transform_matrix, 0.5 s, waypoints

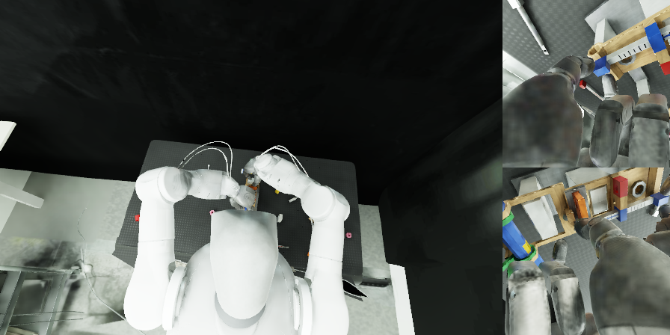R 499 4 143, -21 -9 -97, -82 -53 23, 21, tips -41 -81 195, -37 -107 193, -21 -77 97, -3 -80 91, 17 -87 79. L 362 21 123, -3 1 -100, 10 -99 -1, 17, tips -42 87 192, -40 110 192, -20 80 100, 0 82 92, 19 85 84. Camera 52 -12 1242, 43 2 -90, 10 -99 2
right matrix: 0.532 -0.820 -0.212 0.499 -0.846 -0.525 -0.090 0.004 -0.038 0.227 -0.973 0.143; gripper: 0.021; thumb: -0.041 -0.081 0.195; index: -0.037 -0.107 0.193; middle: -0.021 -0.077 0.097; ring: -0.003 -0.080 0.091; little: 0.017 -0.087 0.079
left matrix: 0.994 0.102 -0.027 0.362 0.103 -0.995 0.011 0.021 -0.026 -0.014 -1.000 0.123; gripper: 0.017; thumb: -0.042 0.087 0.192; index: -0.040 0.110 0.192; middle: -0.020 0.080 0.100; ring: 0.000 0.082 0.092; little: 0.019 0.085 0.084

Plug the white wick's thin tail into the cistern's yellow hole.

right matrix: 0.495 -0.869 0.001 0.469 -0.857 -0.488 -0.167 -0.109 0.146 0.082 -0.986 0.121; gripper: 0.026; thumb: -0.042 -0.080 0.195; index: -0.038 -0.108 0.194
left matrix: 0.994 0.104 -0.026 0.364 0.104 -0.994 0.014 0.021 -0.024 -0.016 -1.000 0.161; gripper: 0.020; index: -0.040 0.109 0.191
